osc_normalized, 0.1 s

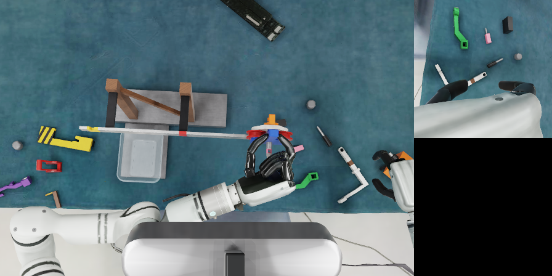R 324 -381 187, 31 42 -85, 92 9 38, 44, tips 1 98 117, -9 134 138, -14 82 80, -29 82 69, -48 84 66. L 373 -115 350, 100 -9 1, -9 -100 -2, 17, tips -5 100 107, 14 115 135, 14 82 75, 29 81 63, 47 85 58. Camera 218 13 1135, 19 0 -98, 0 -100 0

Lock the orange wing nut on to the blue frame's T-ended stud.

[0.000, 0.000, 0.000, 0.000, 0.000, 0.000, -0.06, 0.000, 0.000, 0.000, 0.000, 0.000, 0.000, 0.000, 0.000, 0.000, 0.000, 0.000, 0.000, 0.000, 0.000, 0.000, 0.002, 0.035, -0.001, 0.000, 0.000, 0.000, 1.00, 0.000, 0.000, 0.000, 0.000, 0.000, 0.000, 0.000, 0.000, 0.000, 0.000, 0.000, 0.000, 0.000, 0.000, 0.000]
